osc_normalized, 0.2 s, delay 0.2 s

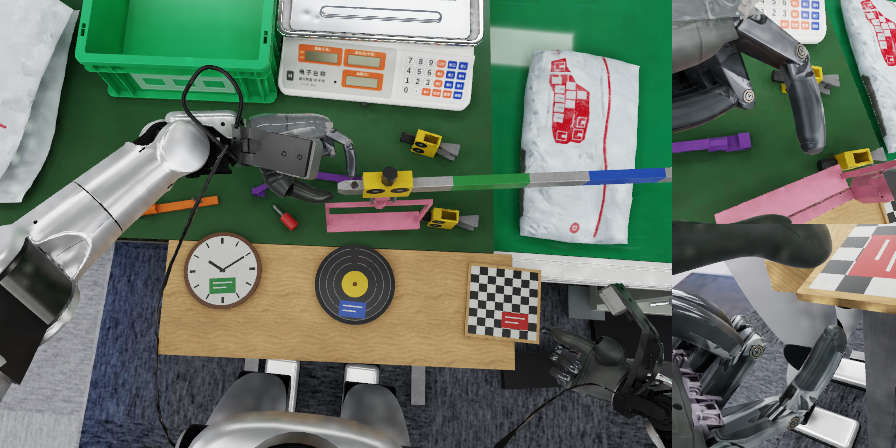R 247 -369 14, 19 98 -1, 1 -1 -100, 33, tips 68 135 109, 68 148 132, 26 100 80, 22 99 84, 8 124 87. L 404 -10 228, -52 -69 -50, -79 61 -2, 31, tips 41 -131 115, 23 -140 147, -11 -109 87, -17 -112 85, -26 -133 88. Camera 209 -22 908, 20 2 -98, 9 -100 0

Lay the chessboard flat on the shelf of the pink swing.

[-0.003, 0.029, -0.018, 0.000, 0.000, 0.000, 0.43, 0.000, 0.000, 0.000, 0.000, 0.000, 0.000, 0.000, 0.000, 0.000, 0.000, 0.000, 0.000, 0.000, 0.000, 0.000, 0.000, 0.000, 0.000, 0.000, 0.000, 0.000, 0.37, 0.000, 0.000, 0.000, 0.000, 0.000, 0.000, 0.000, 0.000, 0.000, 0.000, 0.000, 0.000, 0.000, 0.000, 0.000]
